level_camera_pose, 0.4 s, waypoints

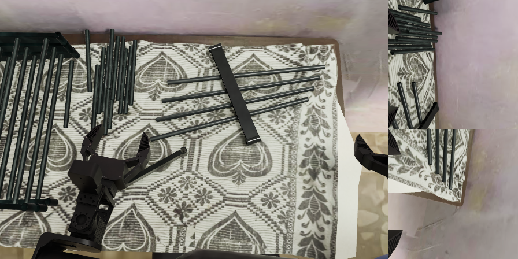R 374 732 191, -17 60 78, 98 0 21, 94. L -184 728 206, 20 29 94, 98 -2 -20, 94. Camera 851, -4 96 26, 100 4 0
R594683298483560578598500521094 L454682302520529594598498480094

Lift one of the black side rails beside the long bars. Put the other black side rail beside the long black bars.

R575686302482559579597500522078 L452684295530547583592508463070
